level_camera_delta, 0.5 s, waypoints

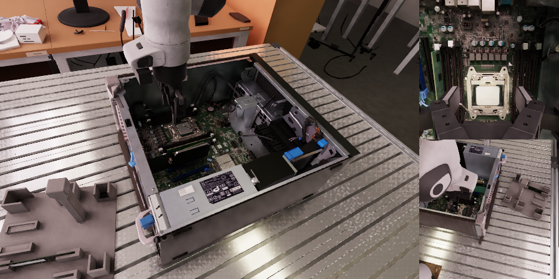R -50 417 456, 3 100 1, -45 0 89, 64. Camera 525, 9 75 66, 99 -12 0

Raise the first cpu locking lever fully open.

R552510525512499474499
